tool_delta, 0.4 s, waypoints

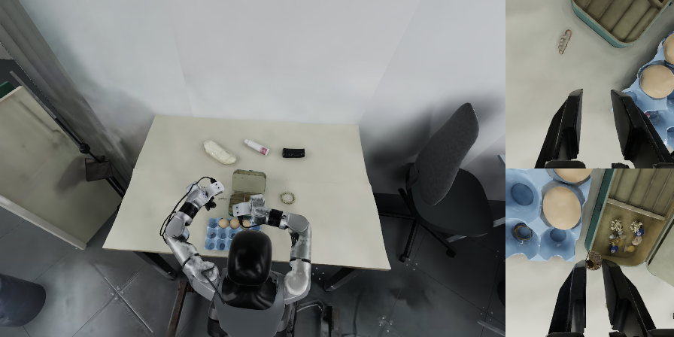R 22 1021 463, -6 98 20, -14 -21 97, 14. L -157 1025 512, 29 94 18, 52 0 -85, 26. Camera 1119, 1 83 56, 100 -1 0

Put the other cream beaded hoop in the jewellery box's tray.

R475533552482504505494 L500500500500500499500
